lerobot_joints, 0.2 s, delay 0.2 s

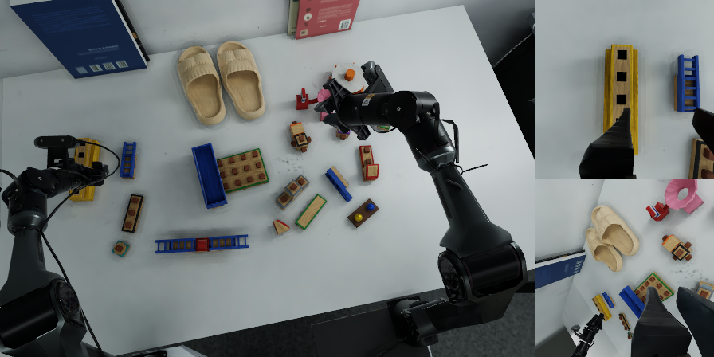R joints 4 102 -92 27 55 47, 448 -179 228, 44 42 -79, -63 -48 -61, 27. L joints 17 114 -84 -23 42 39, 478 380 80, 45 -12 -88, -19 -98 4, 72. Camera 118 13 930, 29 -6 -96, -19 -98 0
{"right_j1.pos": 3.6, "right_j2.pos": 101.6, "right_j3.pos": -92.4, "right_j4.pos": 27.3, "right_j5.pos": 55.1, "right_j6.pos": 47.2, "right_grip.pos": 27, "left_j1.pos": 16.7, "left_j2.pos": 114.3, "left_j3.pos": -84.5, "left_j4.pos": -22.9, "left_j5.pos": 41.6, "left_j6.pos": 39.2, "left_grip.pos": 72}

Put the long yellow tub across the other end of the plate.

{"right_j1.pos": 3.6, "right_j2.pos": 101.6, "right_j3.pos": -92.4, "right_j4.pos": 27.3, "right_j5.pos": 55.1, "right_j6.pos": 47.2, "right_grip.pos": 27, "left_j1.pos": 20.9, "left_j2.pos": 114.7, "left_j3.pos": -82.2, "left_j4.pos": -26.4, "left_j5.pos": 39.0, "left_j6.pos": 46.4, "left_grip.pos": 73}
